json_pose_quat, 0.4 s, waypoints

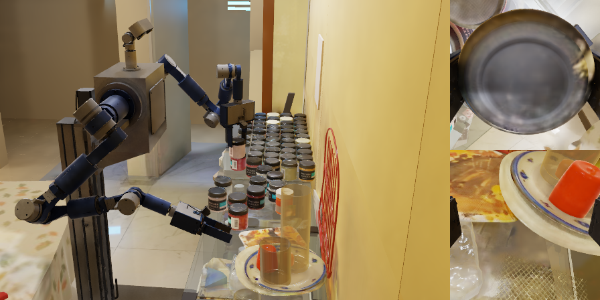R 386 -396 81, 93 0 -38, 11 -96 27, 86. L 363 255 151, -1 0 -100, -70 -71 0, 68. Camera 520 -1712 836, -10 93 -34, 99 11 0
{"right": {"position": [0.386, -0.396, 0.081], "rotation": [0.081, 0.821, 0.120, 0.552], "gripper": 0.086}, "left": {"position": [0.363, 0.255, 0.151], "rotation": [0.001, 0.925, -0.381, -0.003], "gripper": 0.068}}

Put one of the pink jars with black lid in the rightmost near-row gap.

{"right": {"rotation": [0.080, 0.821, 0.120, 0.552]}, "left": {"position": [0.364, 0.254, 0.129], "rotation": [0.000, 0.925, -0.379, 0.001], "gripper": 0.050}}
